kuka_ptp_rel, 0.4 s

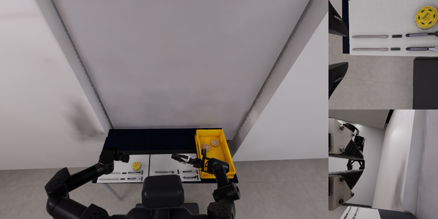R joints -32 -25 22 -42 -55 60 81, 480 -67 301, 22 96 15, 16 12 -98, 25. L joints -78 69 -100 -115 -17 50 -79, 404 419 266, -1 26 -97, -100 -1 1, 48. Camera -55 -47 1398, 69 4 -73, 2 -100 -4

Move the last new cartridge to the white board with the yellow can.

R: PTP_REL {A1 9.01, A2 -15.48, A3 -1.23, A4 -15.67, A5 -15.42, A6 3.79, A7 -3.80}
R: GRIP(25.4)
L: PTP_REL {A1 -0.03, A2 0.08, A3 0.05, A4 0.00, A5 0.00, A6 -0.05, A7 0.03}
L: GRIP(49.1)
